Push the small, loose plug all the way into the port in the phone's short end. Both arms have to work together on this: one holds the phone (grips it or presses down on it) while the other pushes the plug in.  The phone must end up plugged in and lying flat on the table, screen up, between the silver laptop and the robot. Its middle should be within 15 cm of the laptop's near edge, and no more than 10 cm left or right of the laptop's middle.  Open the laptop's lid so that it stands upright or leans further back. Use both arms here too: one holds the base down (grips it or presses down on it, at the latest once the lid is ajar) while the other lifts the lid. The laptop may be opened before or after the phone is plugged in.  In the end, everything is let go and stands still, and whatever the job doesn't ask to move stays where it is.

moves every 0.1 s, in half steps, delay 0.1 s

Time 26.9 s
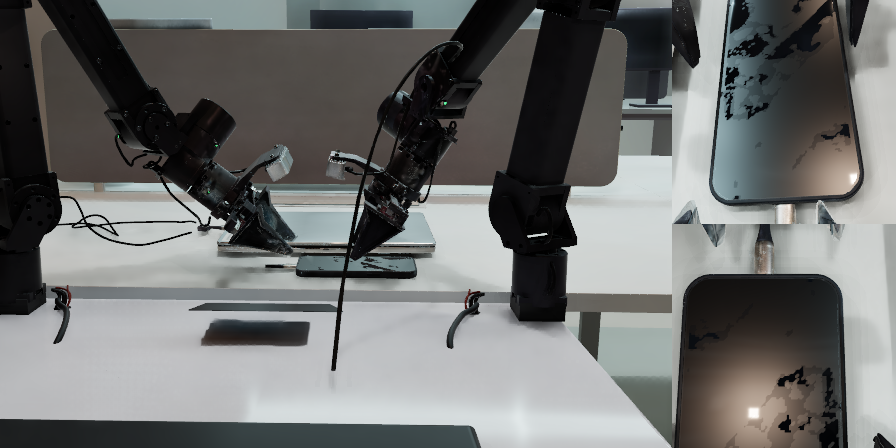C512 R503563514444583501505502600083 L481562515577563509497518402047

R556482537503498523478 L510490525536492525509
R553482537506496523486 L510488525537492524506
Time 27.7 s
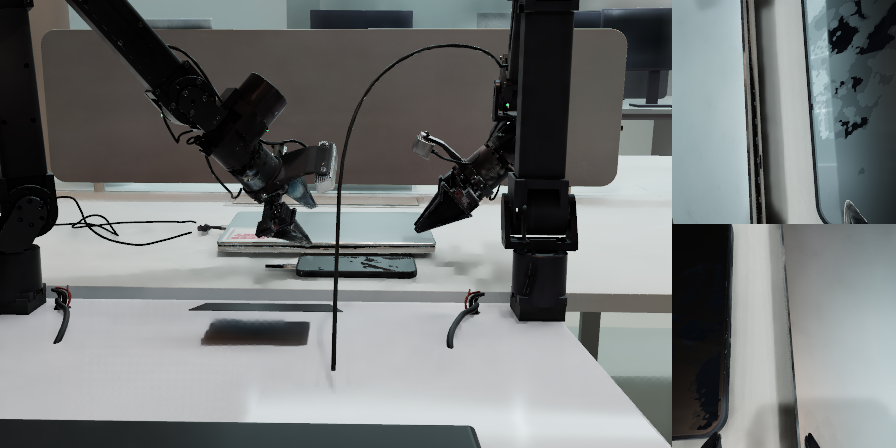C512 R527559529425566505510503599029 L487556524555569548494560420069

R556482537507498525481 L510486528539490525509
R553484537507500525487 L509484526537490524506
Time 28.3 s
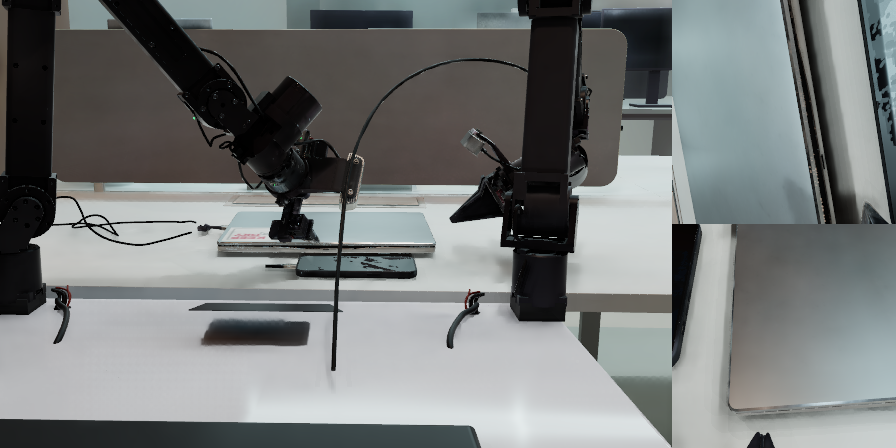C512 R539559537415552507510503599000 L491554528539560570484579441083

R495522509505500503500 L506492523522494511500
R491518508505500503500 L506494521516496507500
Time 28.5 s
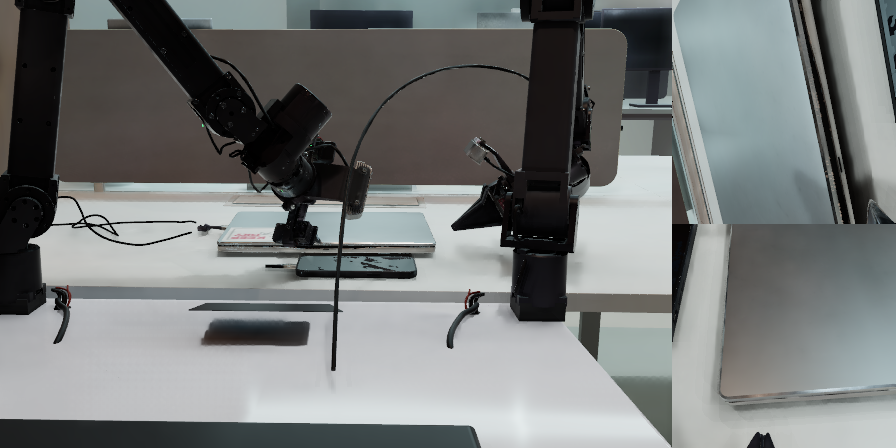C512 R540562537414551507510503599000 L492554530535556575481583447087

R494508508 L503496513509496505500
R497498505 L500502510
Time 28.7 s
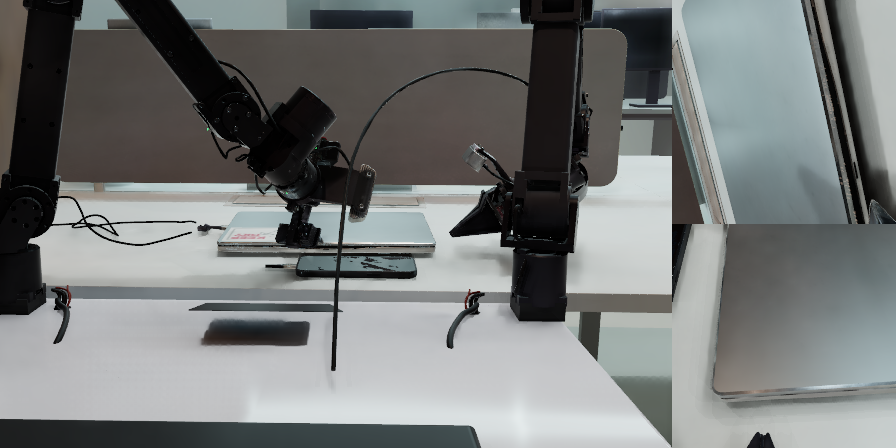C512 R539564537414551507509502600000 L492554532533554578480584450088

R497494505 L500506510
R497494505 L498510510
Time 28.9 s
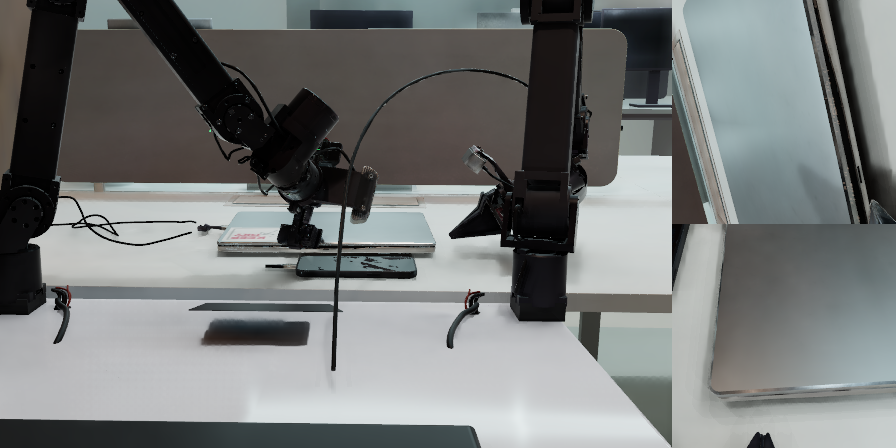C512 R539564537414551507509501600000 L493554532533553578479585451088

R498494504 L498510510
R498492504 L498512510
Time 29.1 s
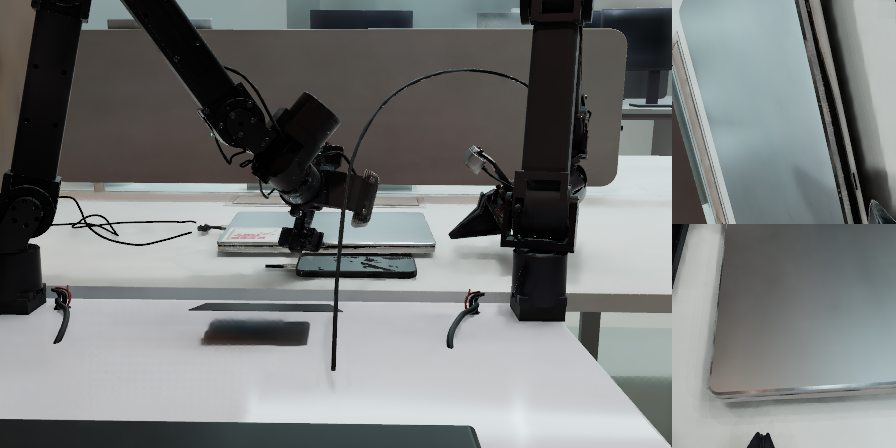C512 R539564538414551508509501600000 L493555532533553578479585451088

R498494504 L498512510
R500496503 L497506505
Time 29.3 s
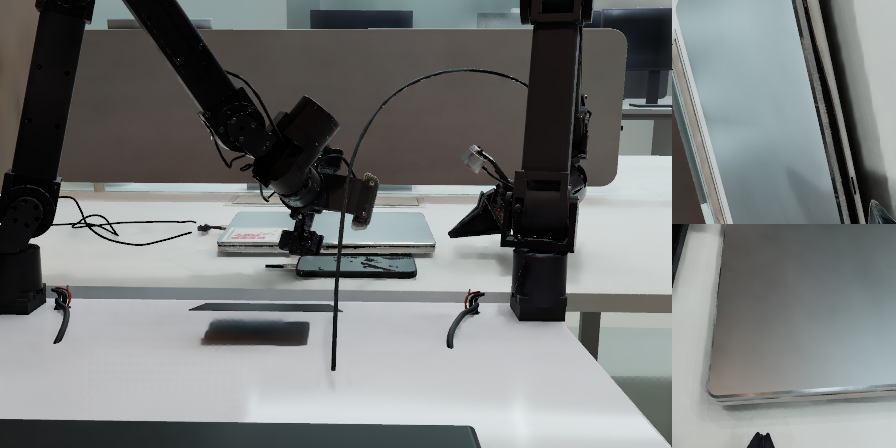C512 R539564538414550508510501600000 L493556533532553578479585451088

hold
hold
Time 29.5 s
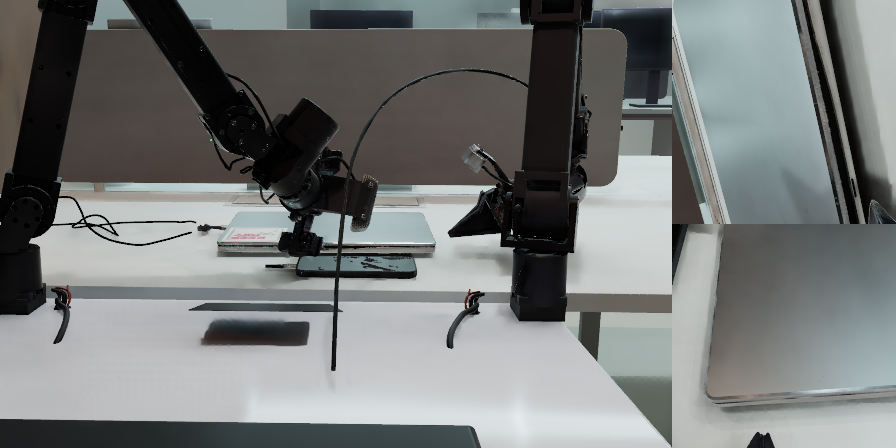C512 R539564538414550508510501599000 L493557534532553579480585451088

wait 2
L499502508
L501504517
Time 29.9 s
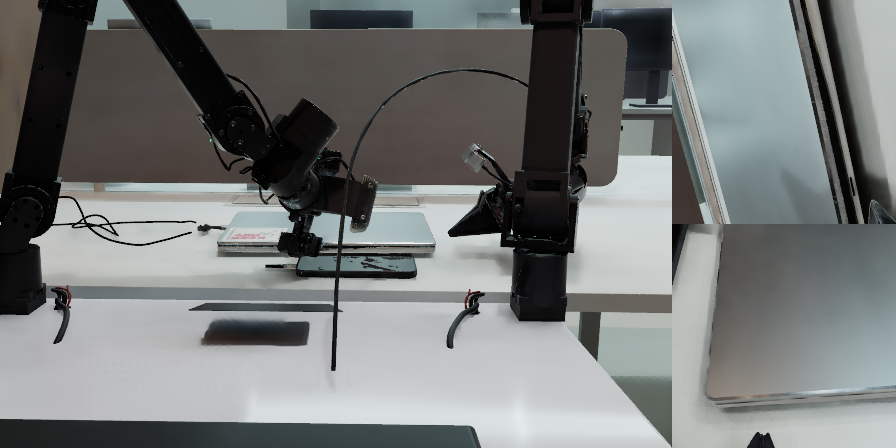C512 R539564538414550508510501599000 L493557534532553579479585451088

L502504519
L504498520
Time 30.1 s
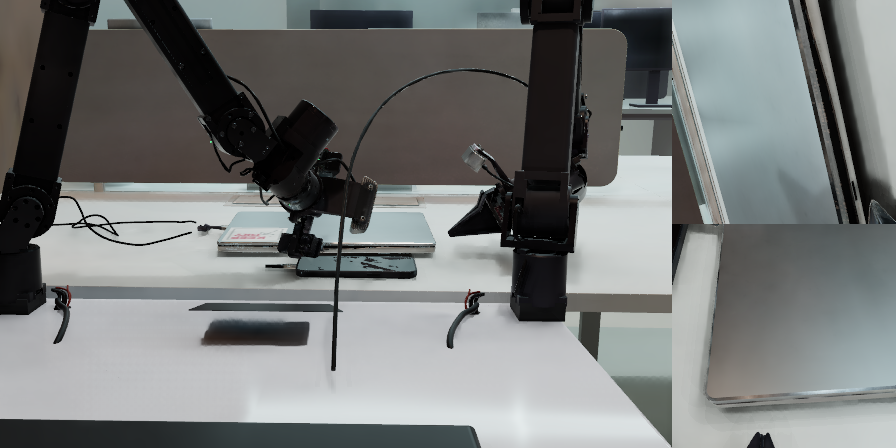C512 R539564538414550508510501599000 L492558536532553579479585451088

L503494516
L505492516
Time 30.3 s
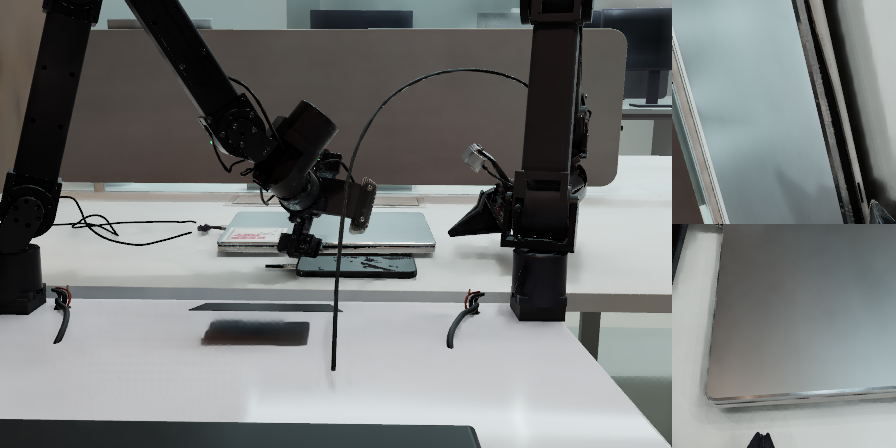C512 R539564538414550508510501599000 L492558536532553578478585452088

L504488520
L503484523
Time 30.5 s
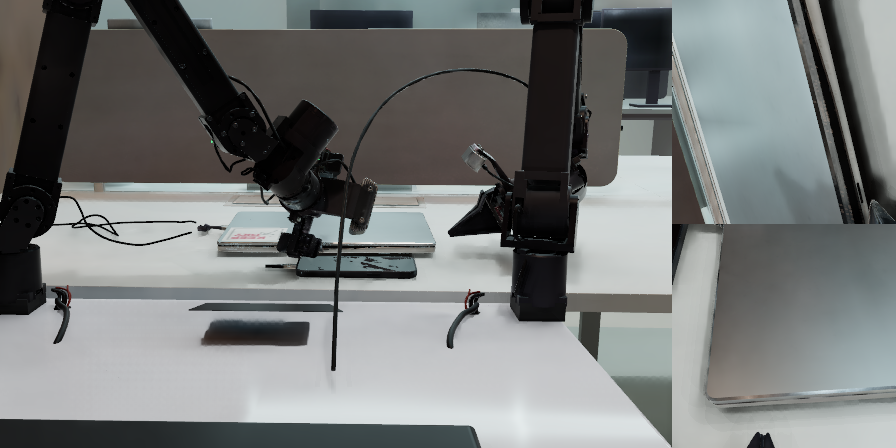C512 R539564538414550508510501599000 L493558536532554578476584451088

L503478526502498493500
L503474526502496493500
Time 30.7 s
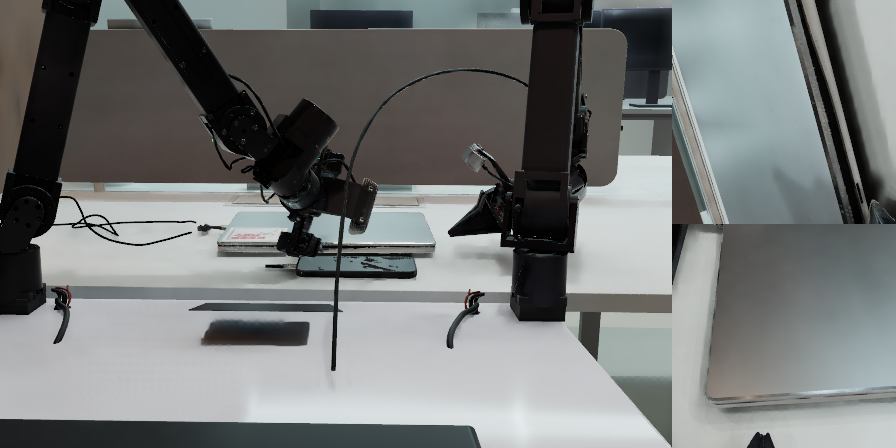C512 R539564538414550508510501599000 L493558536533555577475583451088

L503468529504494492500
L501460530506492492500
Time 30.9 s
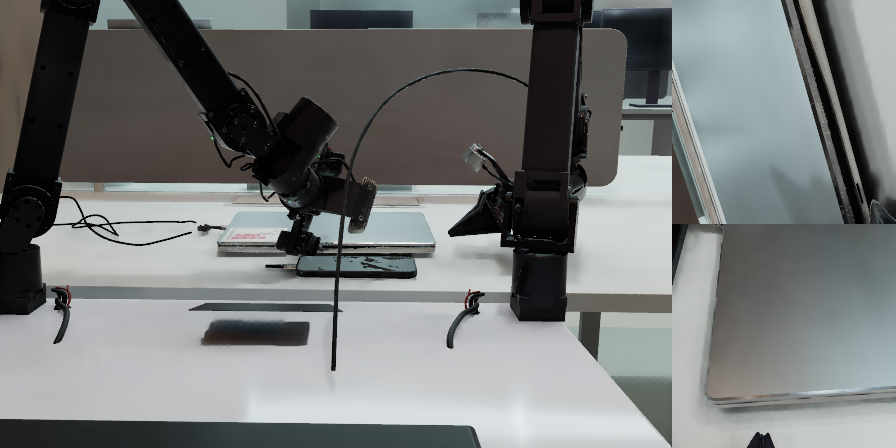C512 R539564538414550508510501599000 L493558537533557575474582450088

L501454530508492491500
L501446530510490490500
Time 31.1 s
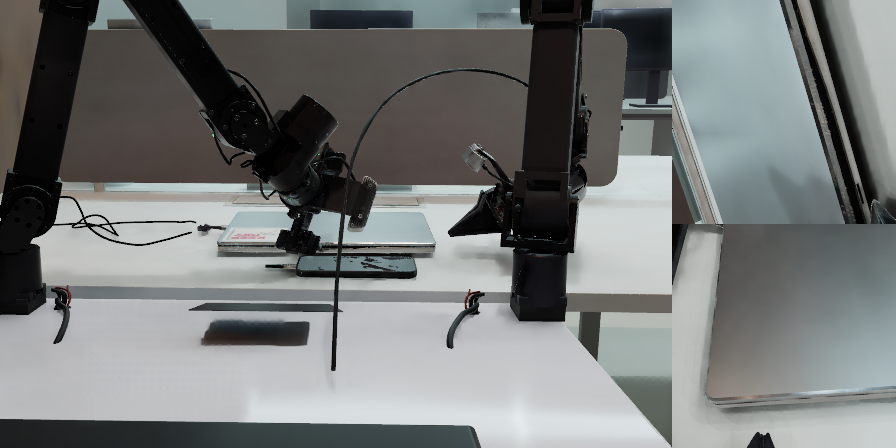C512 R539564538414550508510501599000 L493558537534558574473581449089

L500438531512488490500
L498438530511488491500
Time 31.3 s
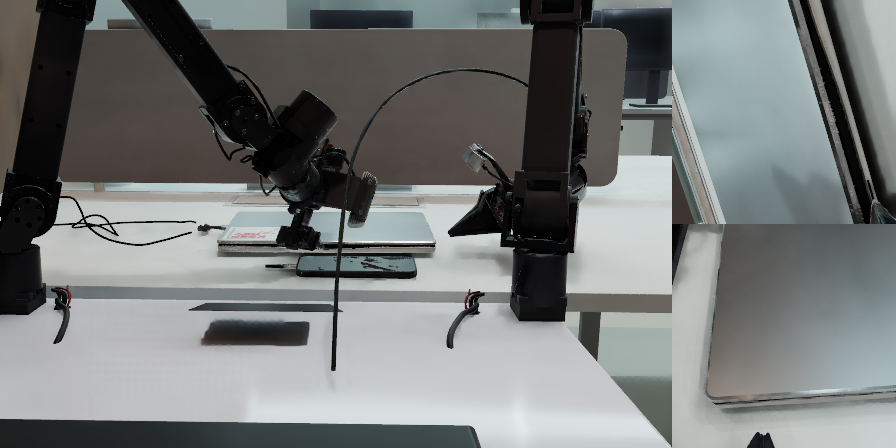C512 R539564538414550508510501599000 L493557537534559573473581448089

L498434530512488490500
L498434530512488490500
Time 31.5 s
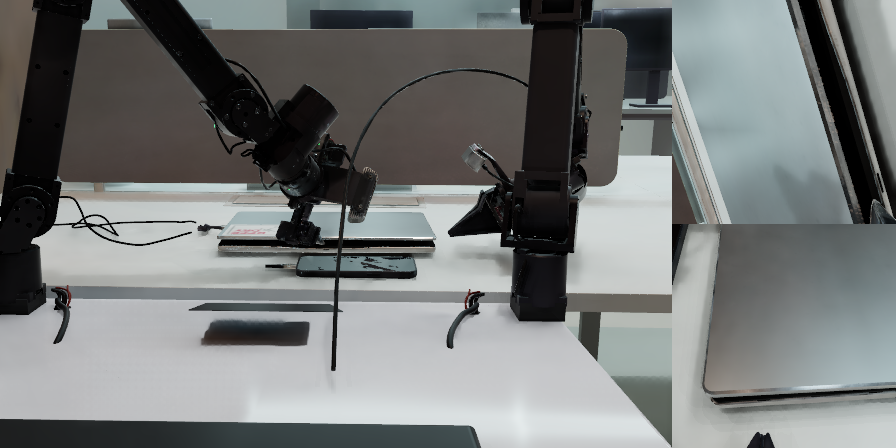C512 R539564538414550508510501599000 L493555537534559573472581448089

L500432531512488490500
L500432531514488489500
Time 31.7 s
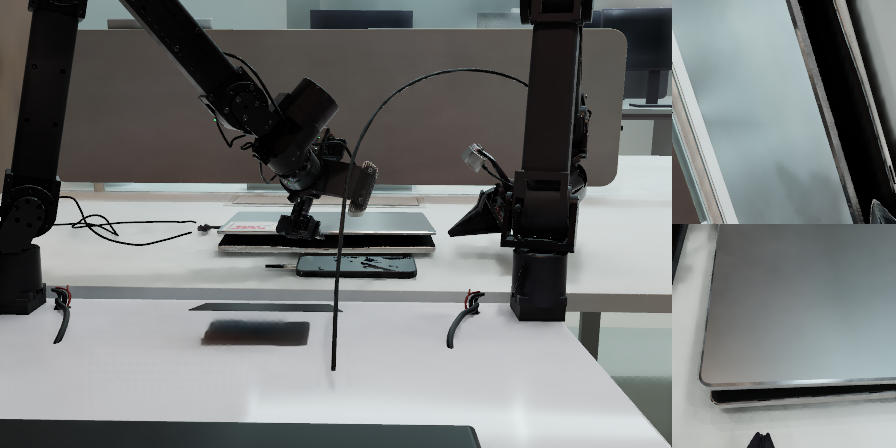C512 R539564538414550508510501599000 L493553537534559573472580448089

L500430531514488489500
L500430531514488489500
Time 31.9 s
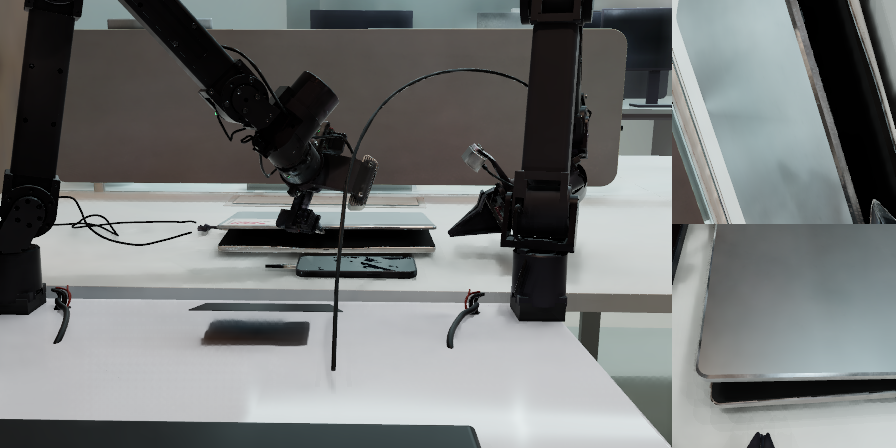C512 R539564538414550508510501599000 L493551538534560573472580447089

L497444525514488489500
L500460518514488489500
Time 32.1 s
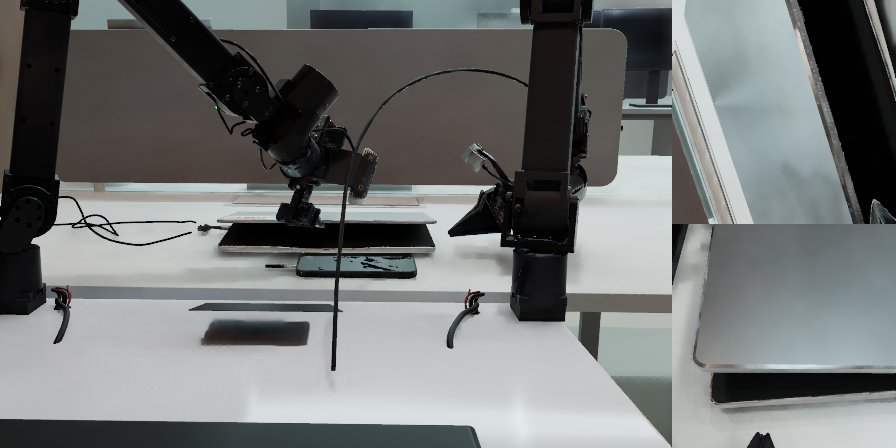C512 R539564538414550508510501599000 L493549538534559573472580447089

L499474514514488489500
L498482510512488490500
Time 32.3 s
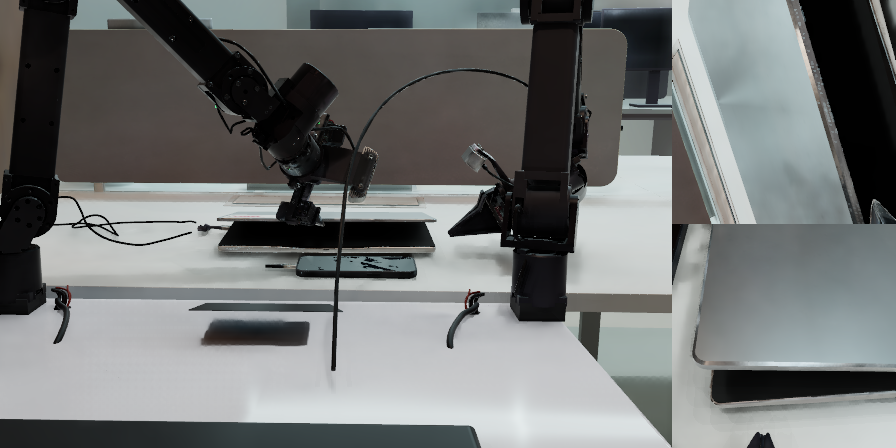C512 R539564538414550508510501599000 L493548538534558574473582449089

L498490507511490491500
L499492508509492492500
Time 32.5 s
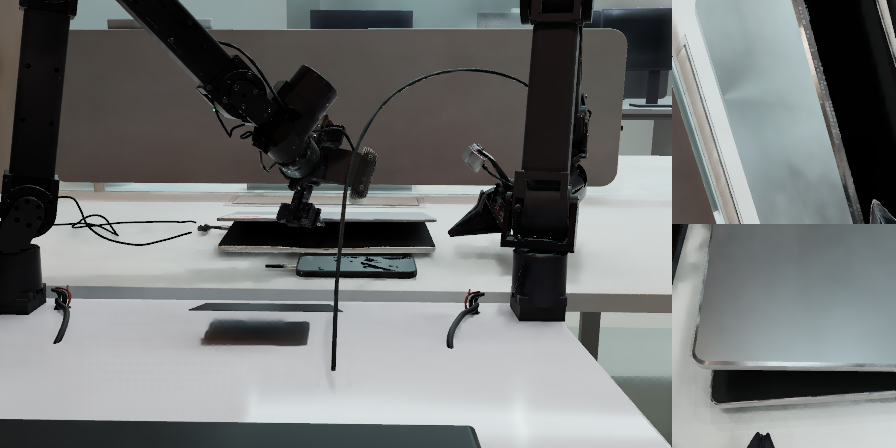C512 R539564538414550508510501599000 L493548538534556576475583450089

L501496507505494493500
L499502506503494495500
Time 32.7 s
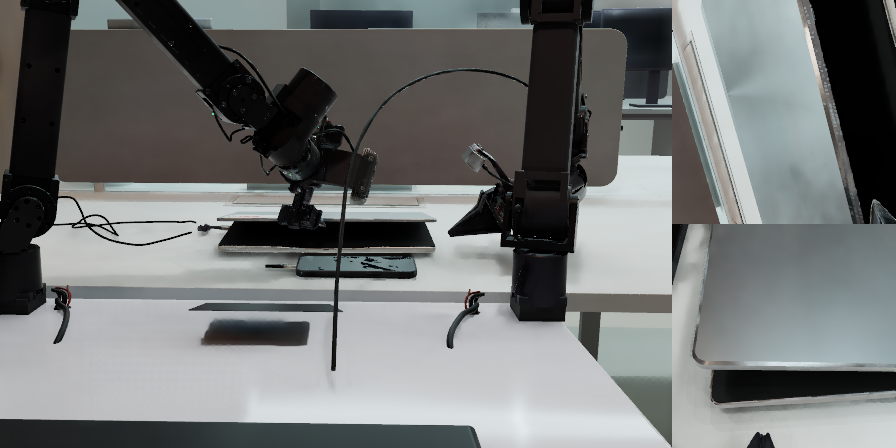C512 R539564538414550508510501599000 L493548538534554577477584451089

L500508503
L498512501
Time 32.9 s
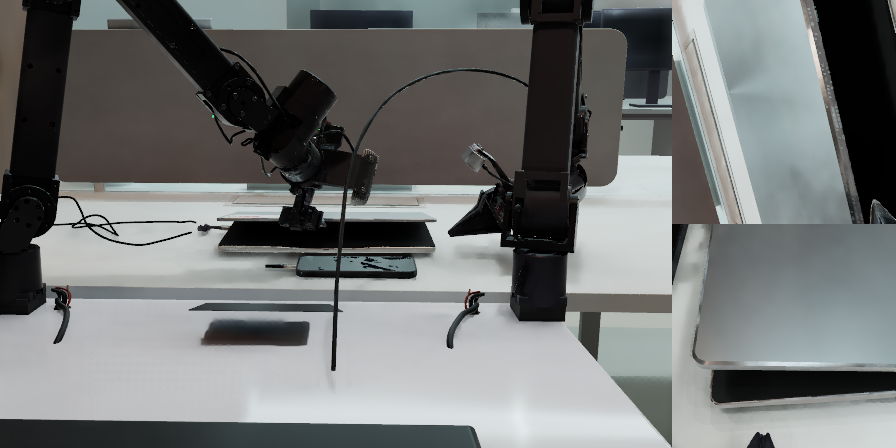C512 R539564538414550508510501599000 L493549538533553578478585451089

L497512500
L497506503
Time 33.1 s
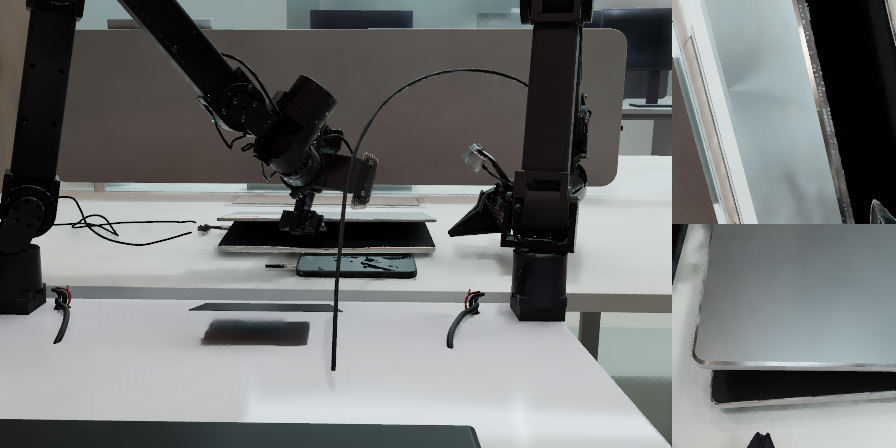C512 R539564538414550508510501599000 L493550538533553578479585451089

hold
hold
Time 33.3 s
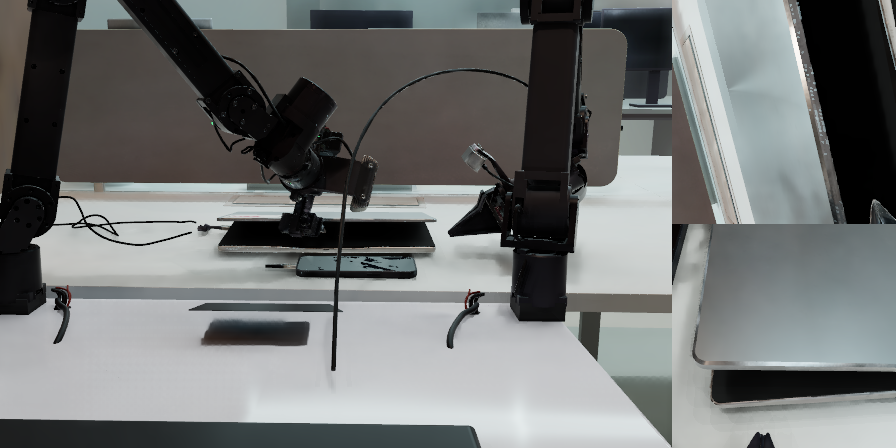C512 R539564538414550508510501599000 L493551538533553578479585451089

hold
hold
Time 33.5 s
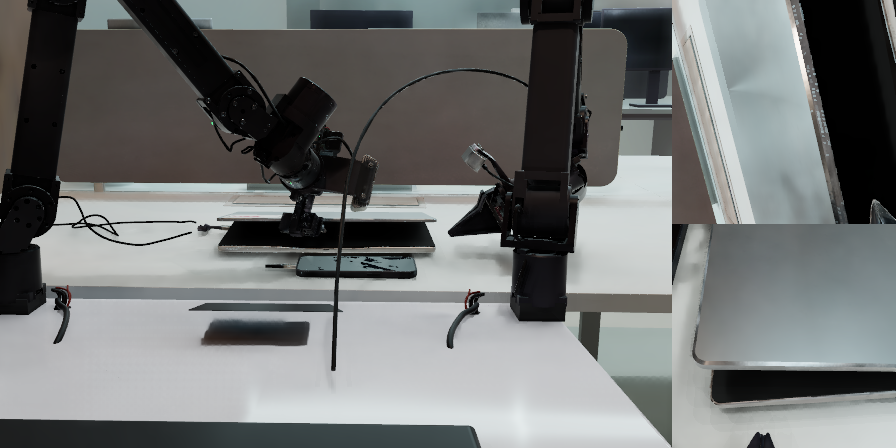C512 R539564538414550508510501599000 L493551538533553578479585452089

R483502498 L498502507
R469502497 L497504513
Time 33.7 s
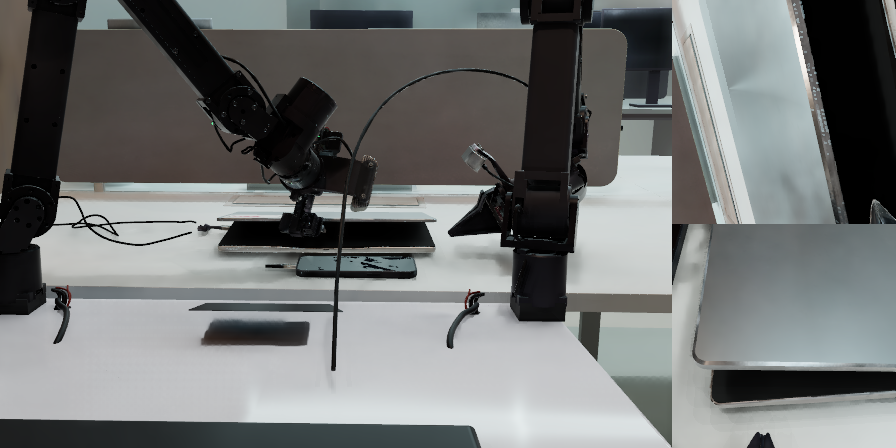C512 R538564538414550508510501599000 L493551538533553578480585452089

R460504499 L500506516
R462504500 L503506516
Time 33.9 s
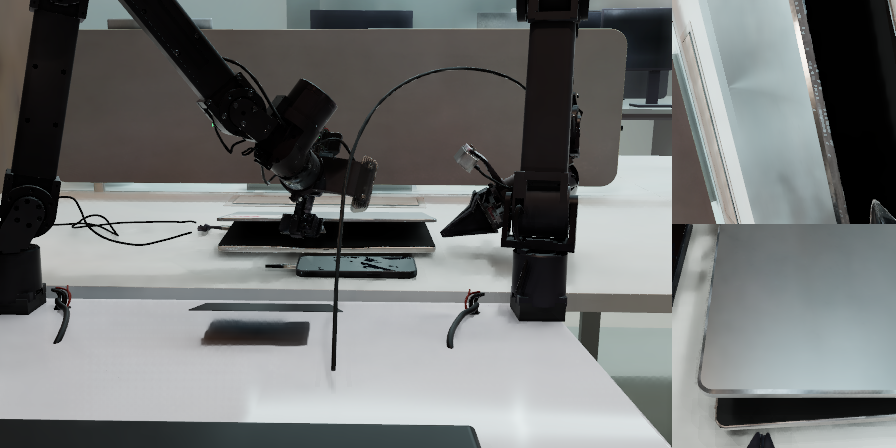C512 R535564537414550508509501600000 L493551540532552579480585451089

R473512502 L504506515
R483520504 L505502516
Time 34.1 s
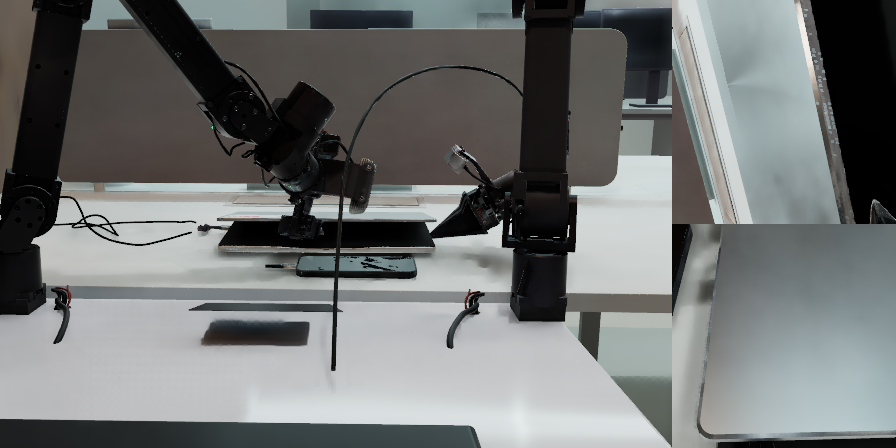C512 R531564537414550508509501600000 L492552542531553579480585451089

R493526504 L506500511
R498530501 L505498503
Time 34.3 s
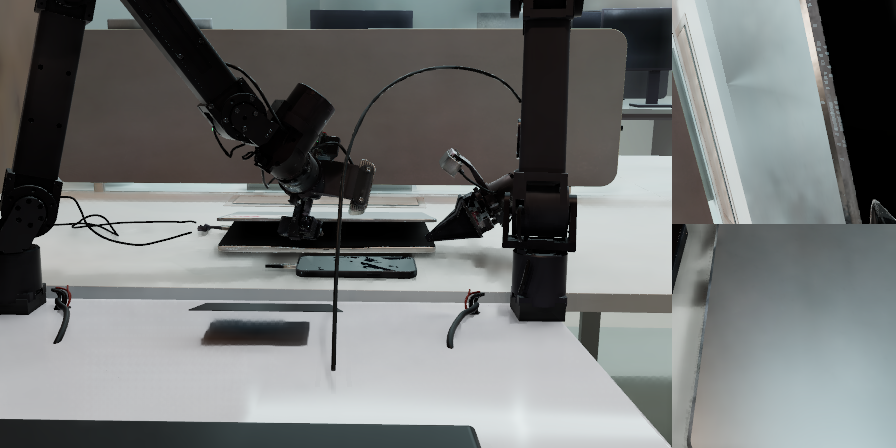C512 R530566537414550508510501600000 L492553543531553579480585451089

R500524500 L505482503
R506522498499500493500 L505466506
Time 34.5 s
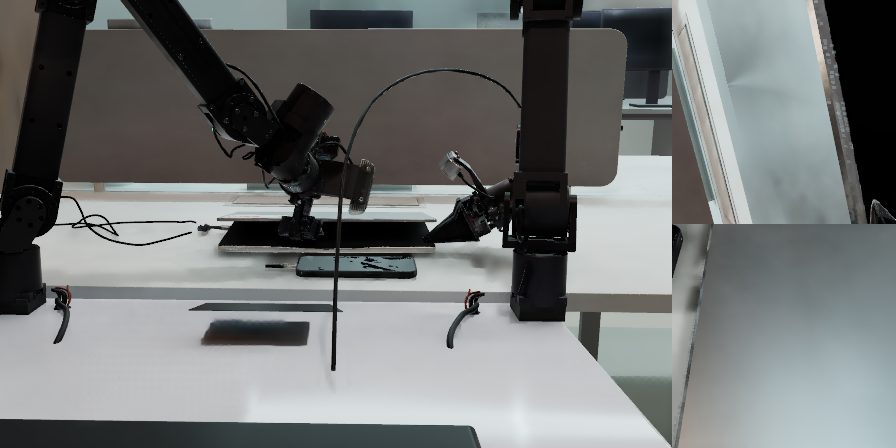C512 R529566538412546509511501599000 L492553543531553579480585451089

R507522496498498488500 L505452509
R509524495498498488500 L503444513504502499500
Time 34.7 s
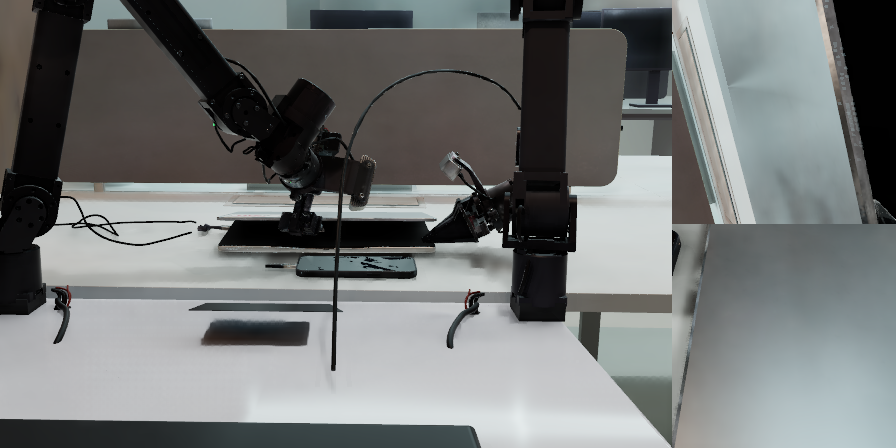C512 R529566538411545510512501599000 L492551543532554578479584450089

R509524495498498488500 L504420520511500494500
R509524495498498488500 L504402527515498493500
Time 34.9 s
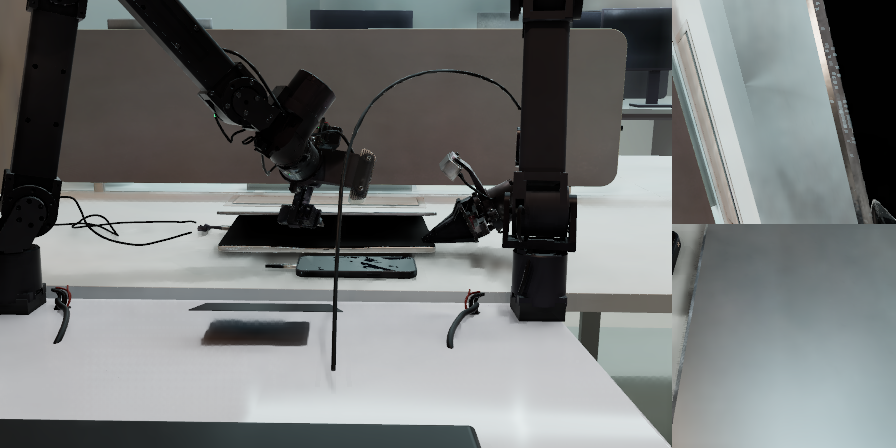C512 R529566538411545510512500599000 L492547544533555577477583450089

R508522494498498488500 L502394537518498490500
R506520495498498488500 L501392546520496489500
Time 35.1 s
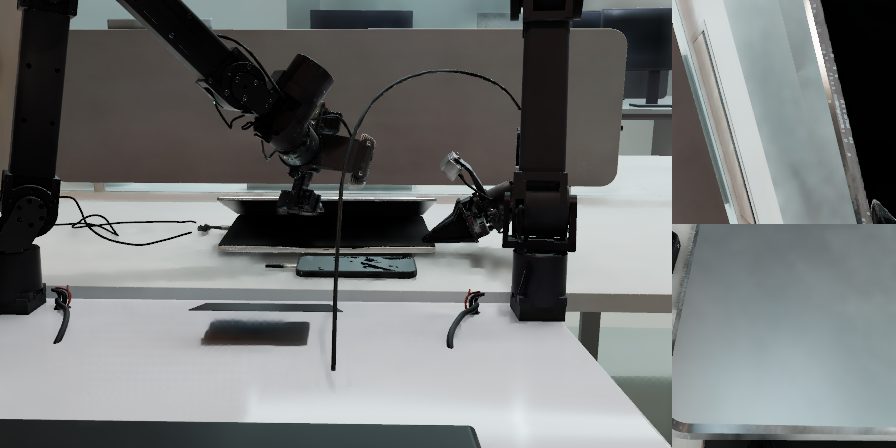C512 R529566538411545510512500599000 L493543545533554577477584451089

R507520496497496487500 L503400544520496489500
R509522495497496487500 L500402554521494488500
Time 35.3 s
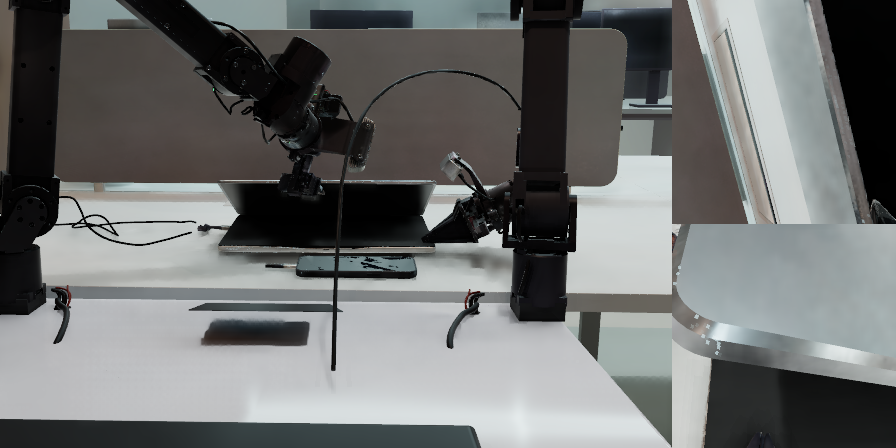C512 R529566538411545511512500599000 L493536547534551579478586454089

R508520494498496488500 L500400560523496487500
R508520494498498488500 L498398567523494484500
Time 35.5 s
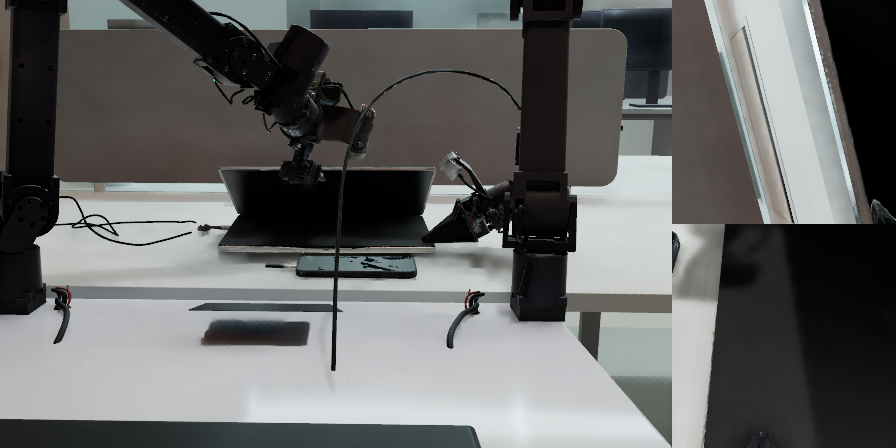C512 R529566538411545510512501599000 L493532550535549580477587456089

R508522494498498488500 L497398572524494483500
R508522494498498488500 L496402578524494483500
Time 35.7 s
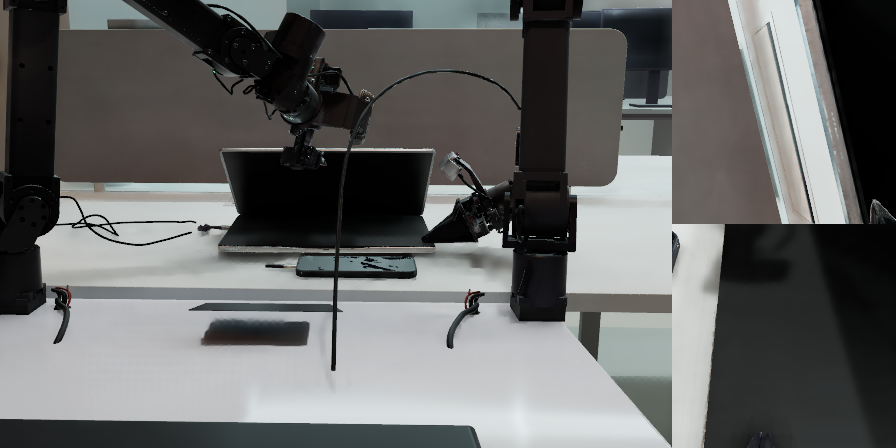C512 R529566538411545510512501599000 L493527555536545581479589460089

R508520494498498488500 L495408579526492484500
R508520494498496488500 L495418582524494485500
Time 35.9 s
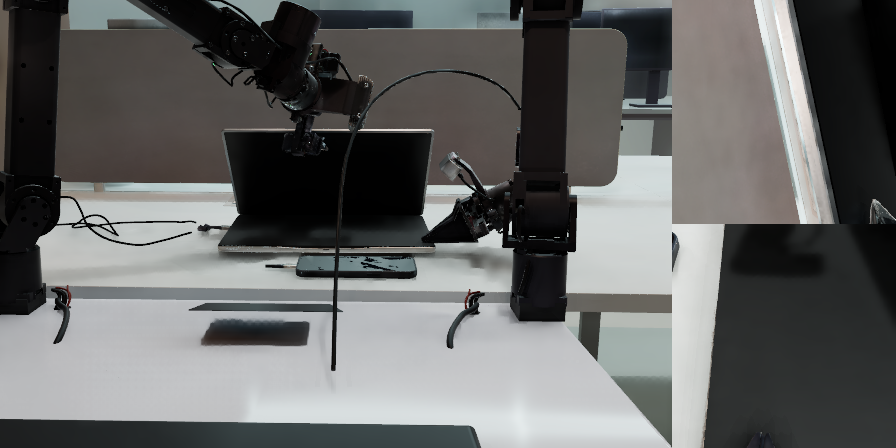C512 R529566538411545511512500599000 L493521560537541583482591464089

R508522494496496488500 L496428583523496487500
R508520494496496488500 L495436582521496488500
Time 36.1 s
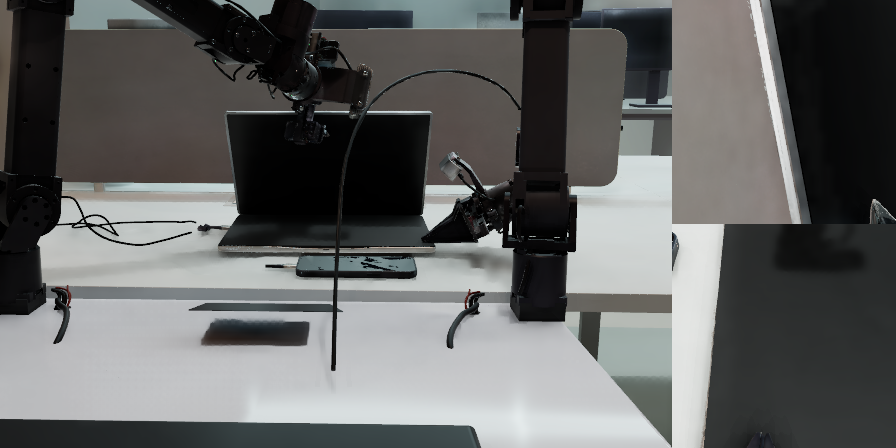C512 R529566538411545510512501599000 L493515569538534586486594469089

R508520494498496488500 L495448582520496489500
R508520494498498488500 L496456583520498489500
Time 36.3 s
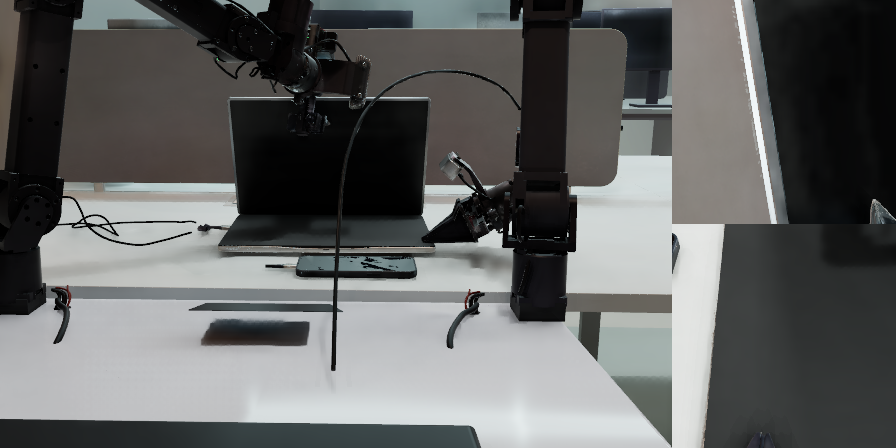C512 R529566538411545510512501599000 L493513574538530587487595472089

R509520495498498488500 L494462578518498490500
R509520495498496488500 L495470576518498493500
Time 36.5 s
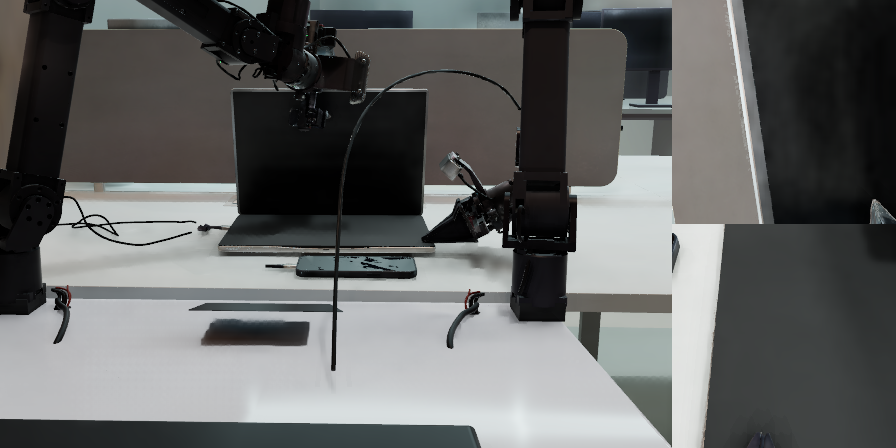C512 R529566538411545510512501599000 L493511581538526589490597477089

R508520494498496488500 L496476581516498495500
R508520494498498488500 L495480563513500494500
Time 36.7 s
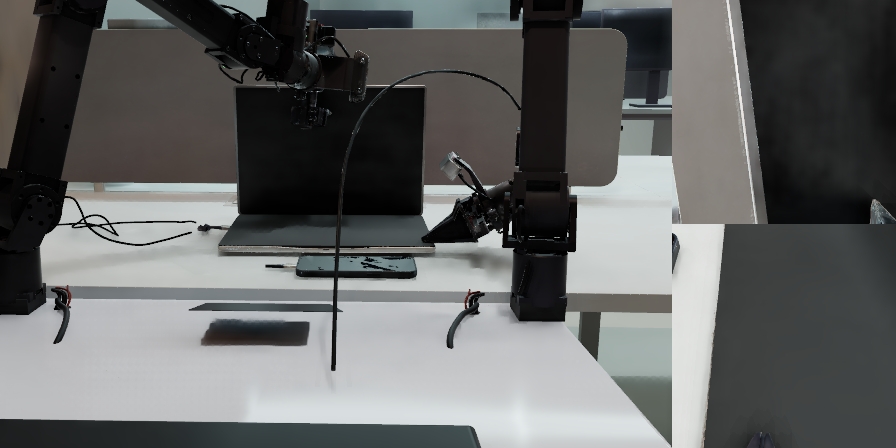C512 R529566538411545510512501599000 L493510588538522590491598480089

R508520494498498488500 L494486556509500495500
R509520495498496488500 L495490561507498496500
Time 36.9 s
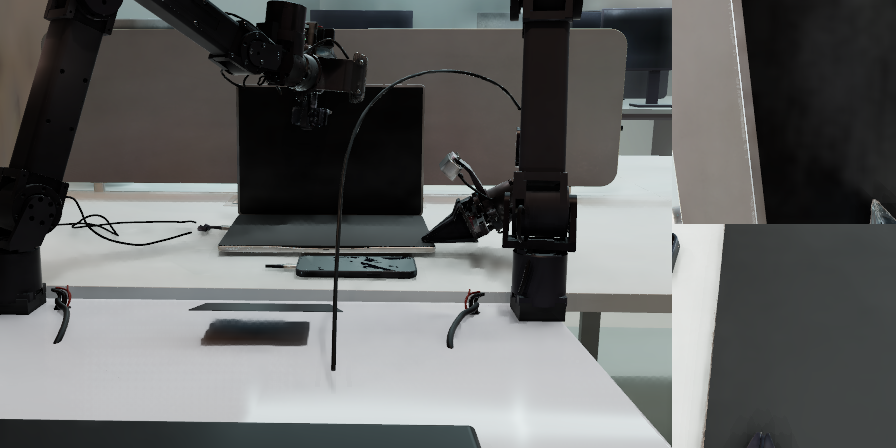C512 R529566538411545510512501599000 L493510593539519590492598482089

R508520494498496488500 L495494566507498496500
R508520494498498488500 L495496563506500498500
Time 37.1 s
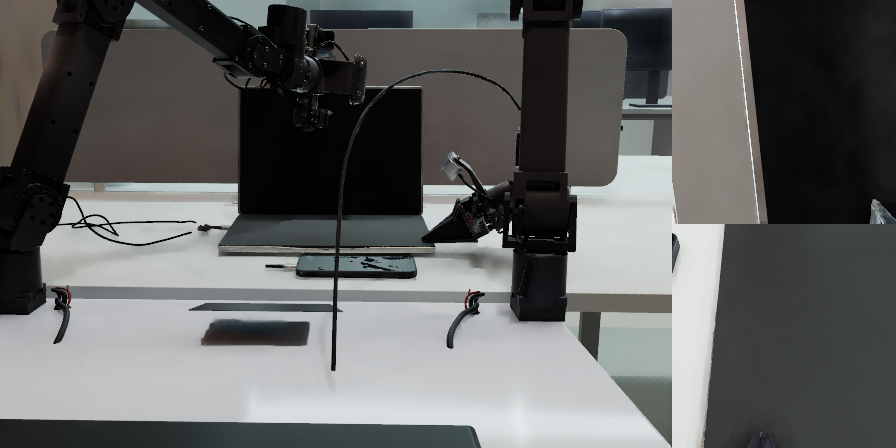C512 R529566538411545510512501599000 L493511599539519590493598483089

R509520495498498488500 L484490518
R509520495498496488500 L473484473
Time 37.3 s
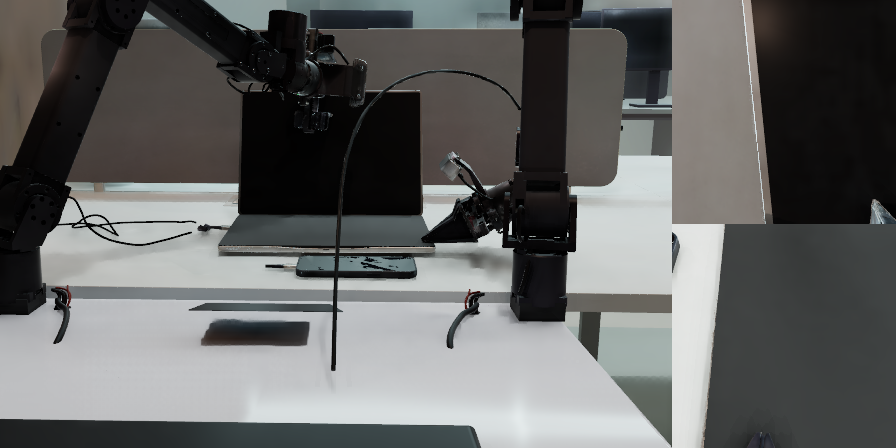C512 R529566538411545510512501599000 L493512604539518590493598483089

R511502494498496488500 L468480441
R515484493498498488500 L471472430506500498500
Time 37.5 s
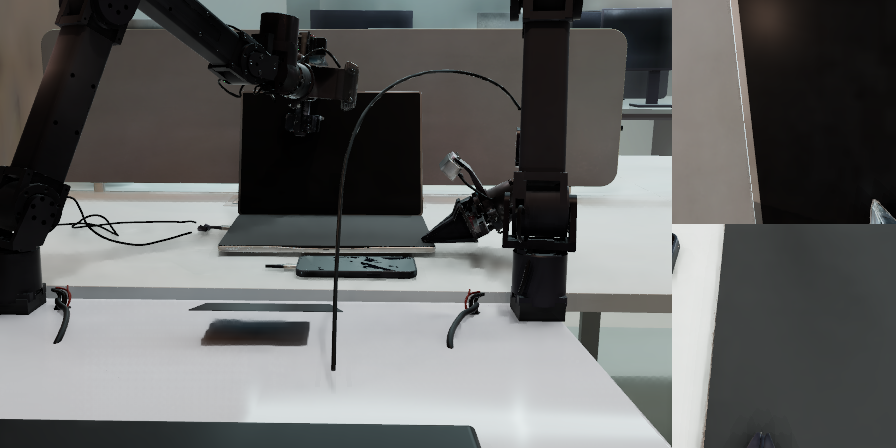C512 R529566538411545510512501599000 L489513601537519591492598483089

R513482494498498491500 L482476450506502498500
R520464489 L483480457
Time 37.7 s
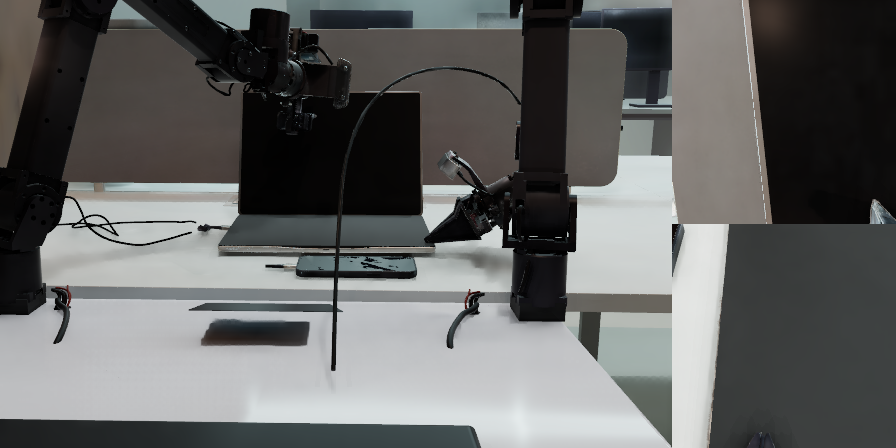C512 R530566537414551508510501600000 L486512594538518591493598484089

R523448487502500506500 L482484456
R523442487502502509500 L483482457
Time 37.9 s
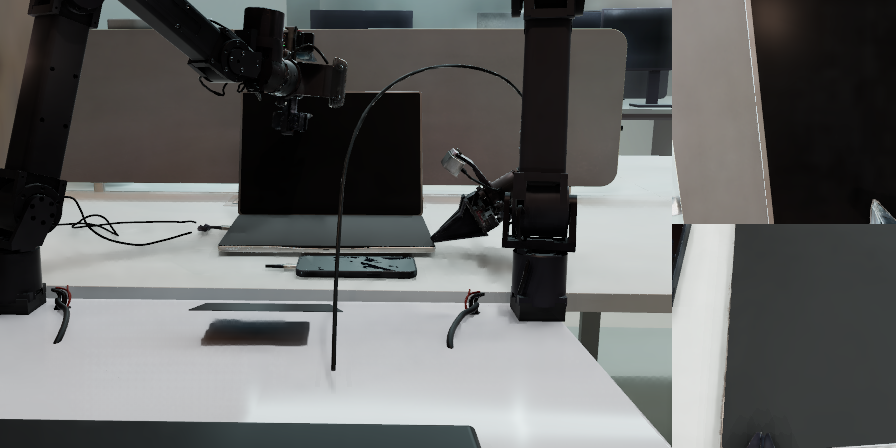C512 R533564536416554507509502600000 L484512591538518591493598484089

R512452490503502510500 L489482468
R506462492503502510500 L488486473
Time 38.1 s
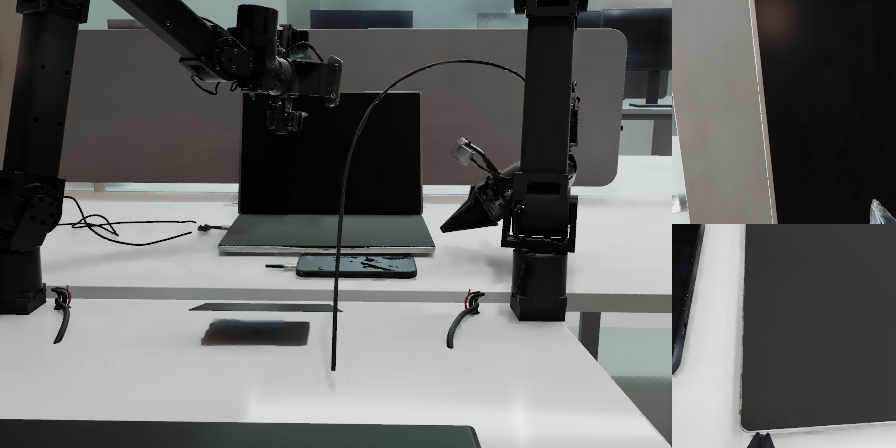C512 R536561534416554507509502600000 L483511587538517591493599484089

R506466495503502510500 L490486475
R506468498502502509500 L494486477
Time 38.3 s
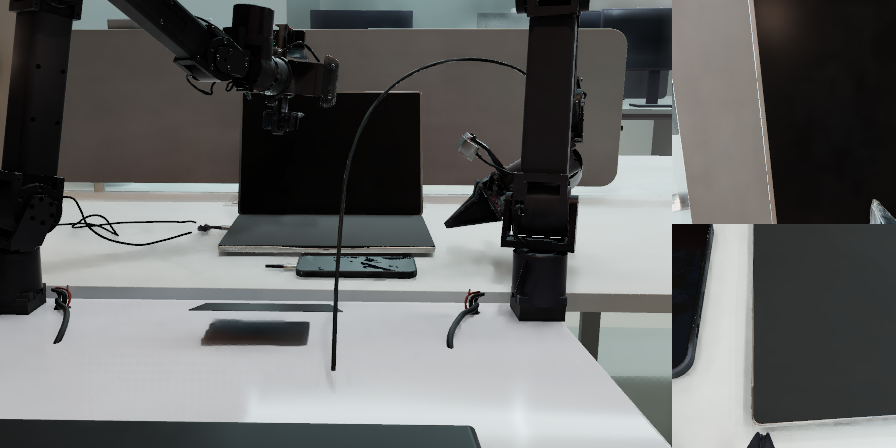C512 R537559533416553507509502600000 L481511584538517591493598484089

R504470499504502507500 L495486481
R503472500505504509500 L495488484
